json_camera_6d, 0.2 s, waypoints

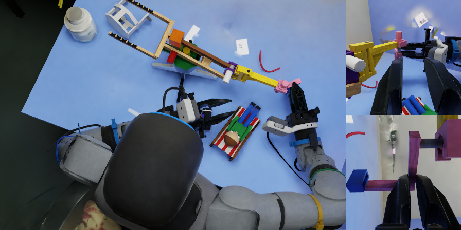R 285 -65 921, -17 -97 20, 4 -21 -98, 8. L 122 -17 870, 96 -26 -11, 24 95 -21, 22. Camera 1008, 0 -22 -98
{"right": {"position": [0.285, -0.065, 0.921], "rotation": [-0.985, 0.155, -0.077, 0.044, -0.210, -0.977], "gripper": 0.008}, "left": {"position": [0.122, -0.017, 0.870], "rotation": [-0.163, -0.172, -0.971, 0.237, 0.949, -0.208], "gripper": 0.022}}

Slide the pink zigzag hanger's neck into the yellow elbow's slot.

{"right": {"position": [0.285, -0.070, 0.921], "rotation": [-0.980, 0.180, -0.080, 0.042, -0.207, -0.978], "gripper": 0.000}, "left": {"position": [0.122, -0.017, 0.870], "rotation": [-0.164, -0.172, -0.971, 0.237, 0.949, -0.208], "gripper": 0.022}}
